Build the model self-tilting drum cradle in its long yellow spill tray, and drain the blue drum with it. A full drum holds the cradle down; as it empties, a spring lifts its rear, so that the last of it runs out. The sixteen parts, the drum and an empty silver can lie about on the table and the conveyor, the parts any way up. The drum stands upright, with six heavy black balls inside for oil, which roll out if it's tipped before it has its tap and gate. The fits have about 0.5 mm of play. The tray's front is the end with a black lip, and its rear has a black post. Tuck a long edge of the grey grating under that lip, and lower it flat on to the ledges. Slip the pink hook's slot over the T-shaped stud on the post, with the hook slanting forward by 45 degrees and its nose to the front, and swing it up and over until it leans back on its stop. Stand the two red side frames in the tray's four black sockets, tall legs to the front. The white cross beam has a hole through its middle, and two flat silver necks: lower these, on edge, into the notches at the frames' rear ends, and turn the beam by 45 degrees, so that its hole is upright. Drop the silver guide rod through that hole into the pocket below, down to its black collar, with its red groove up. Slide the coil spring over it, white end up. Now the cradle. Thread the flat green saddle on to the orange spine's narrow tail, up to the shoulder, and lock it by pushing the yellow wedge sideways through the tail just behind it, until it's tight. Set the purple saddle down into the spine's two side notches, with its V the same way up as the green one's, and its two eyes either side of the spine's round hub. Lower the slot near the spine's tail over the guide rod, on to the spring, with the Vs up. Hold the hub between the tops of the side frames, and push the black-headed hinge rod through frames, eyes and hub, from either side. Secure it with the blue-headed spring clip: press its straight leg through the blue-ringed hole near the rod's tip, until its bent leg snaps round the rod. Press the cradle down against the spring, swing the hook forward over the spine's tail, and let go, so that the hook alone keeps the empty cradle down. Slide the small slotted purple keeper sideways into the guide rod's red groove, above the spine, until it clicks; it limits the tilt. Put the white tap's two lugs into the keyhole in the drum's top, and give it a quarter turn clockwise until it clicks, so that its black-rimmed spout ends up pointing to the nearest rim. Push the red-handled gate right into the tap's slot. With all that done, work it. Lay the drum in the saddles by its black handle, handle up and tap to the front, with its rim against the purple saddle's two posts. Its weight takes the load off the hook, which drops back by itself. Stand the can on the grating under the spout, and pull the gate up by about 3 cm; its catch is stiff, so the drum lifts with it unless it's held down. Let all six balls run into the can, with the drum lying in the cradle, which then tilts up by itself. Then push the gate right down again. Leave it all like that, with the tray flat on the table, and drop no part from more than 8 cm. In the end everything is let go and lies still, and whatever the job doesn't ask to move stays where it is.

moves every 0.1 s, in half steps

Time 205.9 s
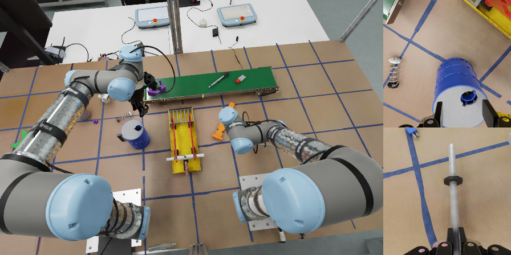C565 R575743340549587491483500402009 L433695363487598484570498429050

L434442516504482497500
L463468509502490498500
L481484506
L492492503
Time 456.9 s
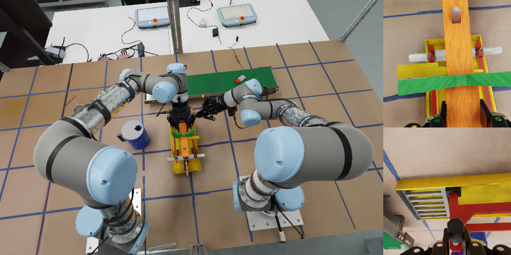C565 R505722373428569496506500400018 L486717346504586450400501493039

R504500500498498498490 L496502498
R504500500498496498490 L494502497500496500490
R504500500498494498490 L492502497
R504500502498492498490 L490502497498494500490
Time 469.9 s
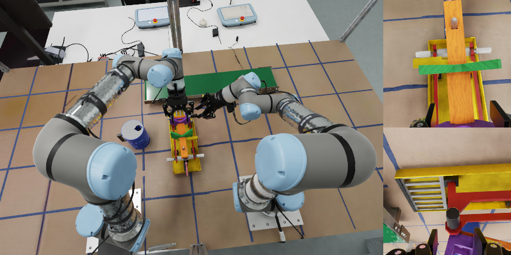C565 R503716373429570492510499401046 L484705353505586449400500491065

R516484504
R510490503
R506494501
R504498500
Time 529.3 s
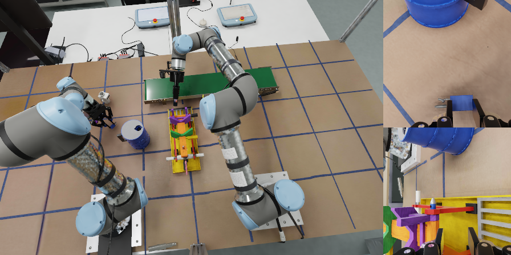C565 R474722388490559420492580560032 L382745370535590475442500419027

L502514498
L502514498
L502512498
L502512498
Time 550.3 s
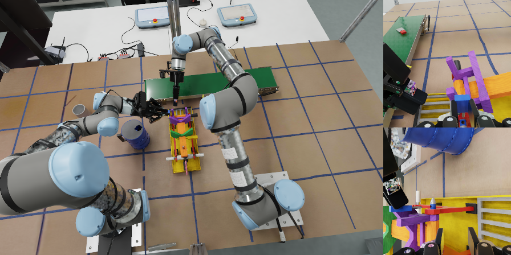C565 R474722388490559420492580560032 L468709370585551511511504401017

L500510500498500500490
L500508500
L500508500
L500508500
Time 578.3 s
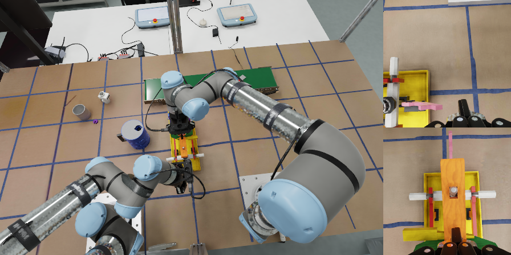C565 R485707336502597476401499489000 L492713287537593504511500401000

R495508544
R495508542
R496508536
R496508534
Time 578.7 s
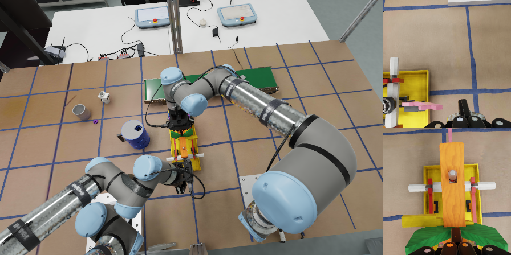C565 R485708341502597475401499489000 L492713287537593504511500401000

R496510530
R499510528
R499510526
R499508524
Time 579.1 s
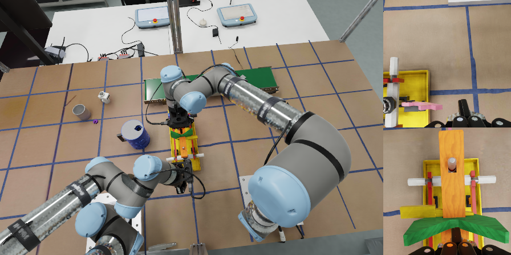C565 R484709344502597475401499489000 L492713287537593504511500401000

R497508522
R497506522
R498506520
R498504516
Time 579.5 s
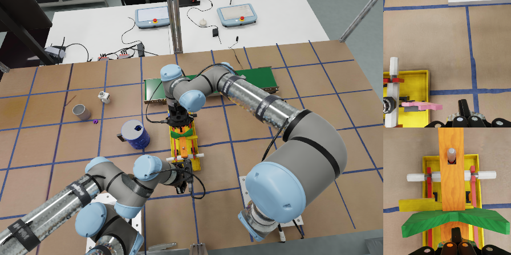C565 R484710346502597475401499489000 L492713287537593504511500401000

R501506510
R501506506
R501508504
R502508502
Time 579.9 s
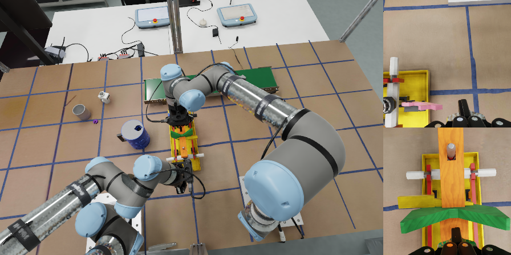C565 R484711347502597476401499489000 L492713287537593504511500401000

R502510502
R502510502
R502510502
R502510502
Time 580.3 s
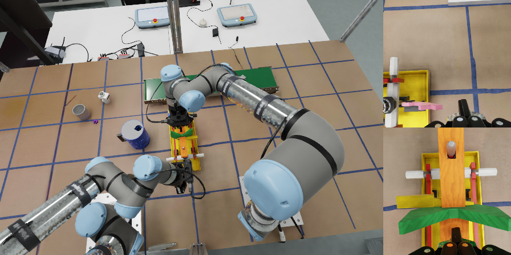C565 R484712347502597476401499489000 L492713287537593504511500401000

R502510500
R502508500
R502508500
R502508500
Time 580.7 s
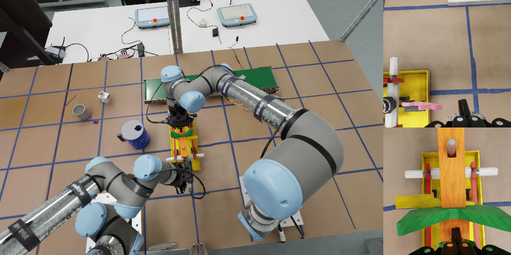C565 R484713347502597476401499489000 L492713287537593504511500401000

R502508500
R502508498
R502508498
R502506500
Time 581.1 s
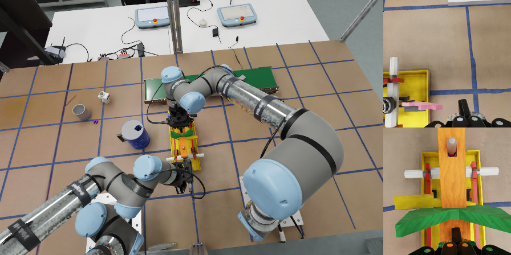C565 R484714346502597476401499489000 L492713287537593504511500401000

R502504500
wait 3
R500502500 L500506502
R500504500 L500510504
R500504500 L499514506
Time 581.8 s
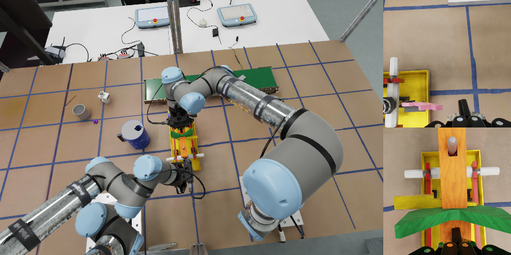C565 R484714346502597476401499489000 L492713287537593504510500401000

R500504500 L499516506
R500506498 L499516506
R500506498 L499516506
R500504498 L499514506
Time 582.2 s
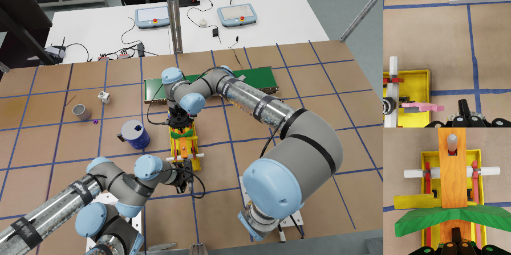C565 R484715346502597476401499489000 L492715288537593504510500401000

R500504498 L499514506
L499512506
R500502498 L500512504
R500502498 L500510504
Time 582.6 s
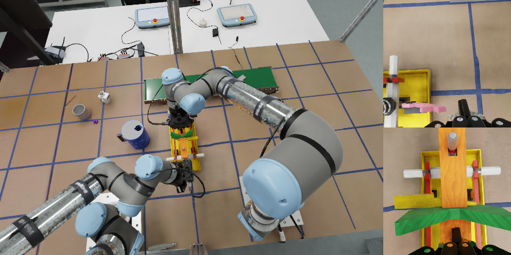C565 R484715346502597476401499489000 L492716288537593504510500401000

R498502498 L500510504
R498502500 L500508504
L498508504
L498506502
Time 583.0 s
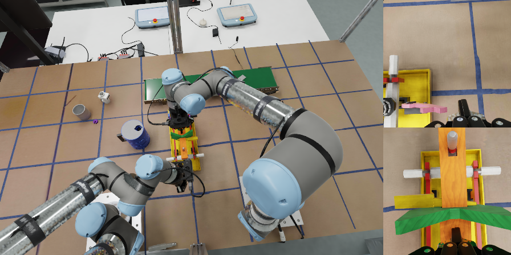C565 R484716346502597476401499490000 L492717289537593504510500401000

L498508502
L500508502
L500508504
L500508504
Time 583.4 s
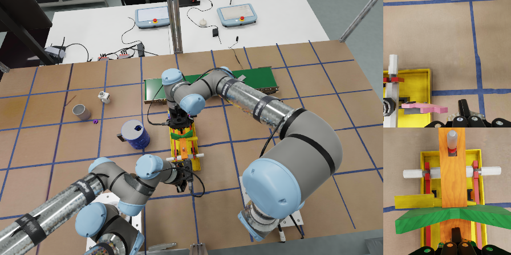C565 R484716346502597476401500490000 L492718289537593504510500401000

L500508504
L500508504
L500506502
L500506502
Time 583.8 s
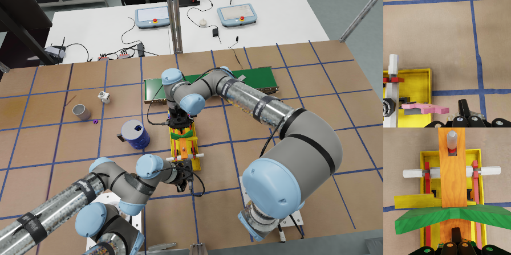C565 R484716346502597476401499490000 L492719289537593504510500401000

hold
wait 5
R502502498
R502504498
R502506498
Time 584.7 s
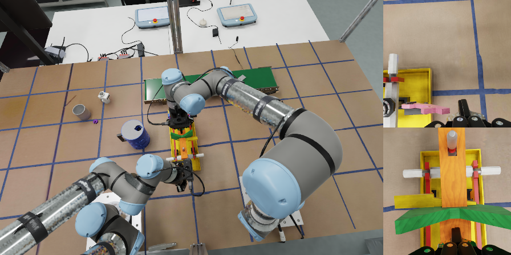C565 R484716346502597476401499489000 L492719289537593504511500401000

R500508496
R500508498
R500508498
R500506498
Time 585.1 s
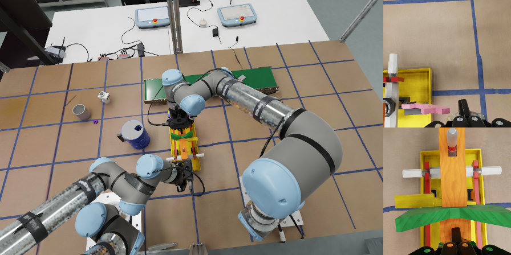C565 R484716346502597476401499489000 L492719289537593504511500401000

R500504498
R500504498
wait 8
R500502500
R500504500
hold
R500504498
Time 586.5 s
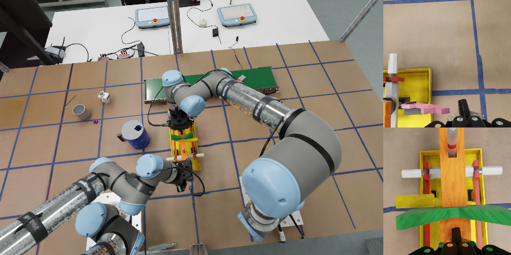C565 R484717346502597476401499490000 L492719289537593504511500401000

R500506498
R500504498
R500506498
R500506498
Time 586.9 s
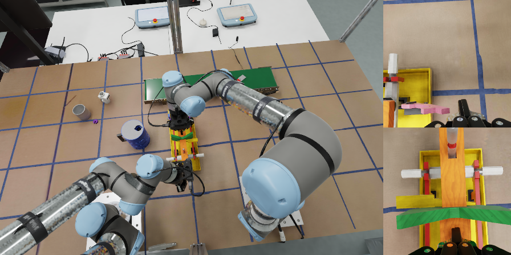C565 R484718345502597476401499489000 L492719289537593504511500401000

R500506500
hold
hold
hold
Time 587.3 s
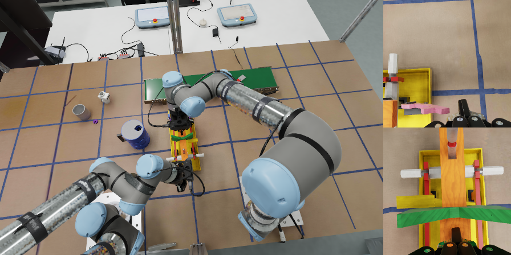C565 R484719345502597476401499489000 L492719289537593504510500401000

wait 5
R500500500
R500502498
R500504498
R500506498
R500506498
R500506498
R500506498
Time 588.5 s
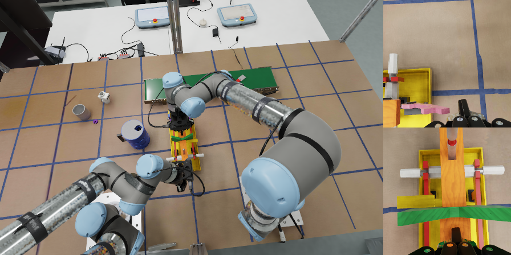C565 R484719345502597476401499490000 L492719289537593504510500401000

R500506498
R500506498
R500504498
hold
